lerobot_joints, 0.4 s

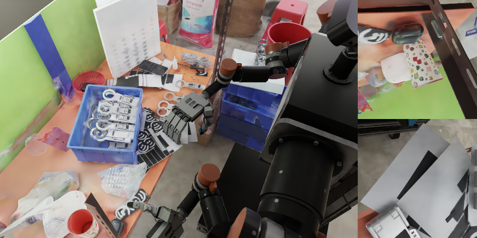R joints 138 -92 -130 -53 -71 -41 101, 389 -6 19, -7 9 -99, -78 -63 0, 91, tips -100 -50 144, -132 -158 144, -104 -175 142, -76 -192 139. L joints -96 -87 -40 89 95 -130 31, 386 485 148, 94 2 -33, -13 95 -30, 144, tips -105 35 147, -157 204 127, -127 222 126, -95 234 127. Camera 128 617 1039, 28 -53 -80, -88 -47 0
{"right_j1.pos": 138.3, "right_j2.pos": -92.3, "right_j3.pos": -129.8, "right_j4.pos": -53.5, "right_j5.pos": -71.2, "right_j6.pos": -40.7, "right_j7.pos": 100.5, "right_grip.pos": 64, "right_thumb_x.pos": -100.1, "right_thumb_y.pos": -49.8, "right_thumb_z.pos": 144.5, "right_index_x.pos": -131.7, "right_index_y.pos": -157.7, "right_index_z.pos": 144.4, "right_middle_x.pos": -104.0, "right_middle_y.pos": -175.0, "right_middle_z.pos": 141.9, "right_ring_x.pos": -75.9, "right_ring_y.pos": -191.6, "right_ring_z.pos": 139.0, "left_j1.pos": -96.1, "left_j2.pos": -86.7, "left_j3.pos": -40.4, "left_j4.pos": 88.5, "left_j5.pos": 95.3, "left_j6.pos": -130.3, "left_j7.pos": 30.8, "left_grip.pos": 100, "left_thumb_x.pos": -104.6, "left_thumb_y.pos": 35.3, "left_thumb_z.pos": 147.1, "left_index_x.pos": -156.8, "left_index_y.pos": 204.5, "left_index_z.pos": 127.2, "left_middle_x.pos": -127.0, "left_middle_y.pos": 221.8, "left_middle_z.pos": 126.3, "left_ring_x.pos": -94.5, "left_ring_y.pos": 234.4, "left_ring_z.pos": 126.7}

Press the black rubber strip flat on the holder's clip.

{"right_j1.pos": 138.3, "right_j2.pos": -91.8, "right_j3.pos": -130.0, "right_j4.pos": -56.2, "right_j5.pos": -73.6, "right_j6.pos": -40.0, "right_j7.pos": 104.2, "right_grip.pos": 64, "right_thumb_x.pos": -99.8, "right_thumb_y.pos": -50.6, "right_thumb_z.pos": 144.1, "right_index_x.pos": -131.5, "right_index_y.pos": -157.5, "right_index_z.pos": 144.5, "right_middle_x.pos": -103.9, "right_middle_y.pos": -174.8, "right_middle_z.pos": 141.9, "right_ring_x.pos": -75.4, "right_ring_y.pos": -190.7, "right_ring_z.pos": 139.1, "left_j1.pos": -96.1, "left_j2.pos": -86.7, "left_j3.pos": -40.4, "left_j4.pos": 88.5, "left_j5.pos": 95.3, "left_j6.pos": -130.3, "left_j7.pos": 30.8, "left_grip.pos": 100, "left_thumb_x.pos": -104.5, "left_thumb_y.pos": 35.5, "left_thumb_z.pos": 147.1, "left_index_x.pos": -157.1, "left_index_y.pos": 204.9, "left_index_z.pos": 126.9, "left_middle_x.pos": -127.0, "left_middle_y.pos": 221.8, "left_middle_z.pos": 126.3, "left_ring_x.pos": -94.5, "left_ring_y.pos": 234.4, "left_ring_z.pos": 126.7}
